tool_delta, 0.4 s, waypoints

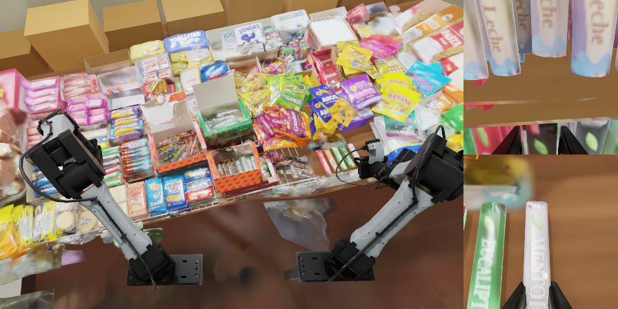R 469 908 428, -19 68 71, 97 1 26, 16. L -491 852 386, 4 99 -9, -29 10 95, 26. Camera 922, -2 89 45, 100 2 0

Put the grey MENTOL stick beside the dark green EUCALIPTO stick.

R501497500500499501515 L500500500500500500499
